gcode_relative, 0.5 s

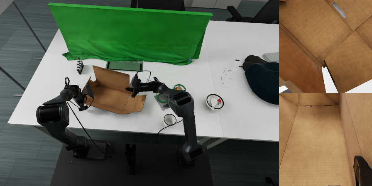R 399 80 64, 18 83 -52, 97 -22 -1, 3. L 286 376 36, 19 12 -97, -83 -50 -23, 99. Camera -167 -20 934, 52 2 -85, 7 -100 2

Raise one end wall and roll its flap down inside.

T1 G91 G1 X0.0 Y0.0 Z0.0 A0.0 B0.0 C0.0 S0.0
T2 G91 G1 X-3.8 Y-26.0 Z3.8 A2.0 B-3.7 C-0.3 S99.8
